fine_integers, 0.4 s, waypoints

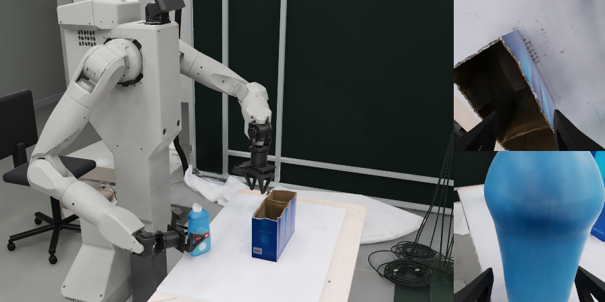R 327 -214 77, 48 86 -17, 88 -48 1, 73. L 520 -106 239, -1 -3 -100, -89 46 -1, 48. Camera 986 -1642 965, -33 88 -34, 94 35 0
32666,-21361,7710,-17215,-10294,-14610,7314,51967,-10596,23933,16152,-26650,343,4754

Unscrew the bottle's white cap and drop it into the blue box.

33150,-21003,7436,-17402,-10218,-14589,6142,45780,-13192,24161,13699,-27987,155,5202
